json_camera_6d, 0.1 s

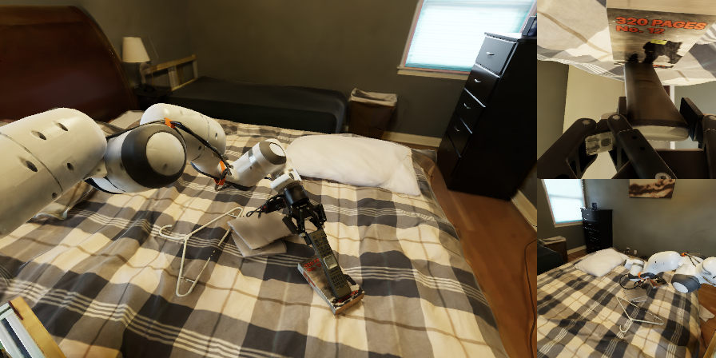R 139 175 773, 40 85 -36, 87 -22 44, 52. Camera 695, 3 -84 -55
{"arm": {"position": [0.139, 0.175, 0.773], "rotation": [-0.293, 0.483, 0.825, 0.870, -0.223, 0.439], "gripper": 0.052}}

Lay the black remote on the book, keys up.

{"arm": {"position": [0.136, 0.215, 0.813], "rotation": [-0.350, 0.301, 0.887, 0.873, -0.240, 0.426], "gripper": 0.011}}
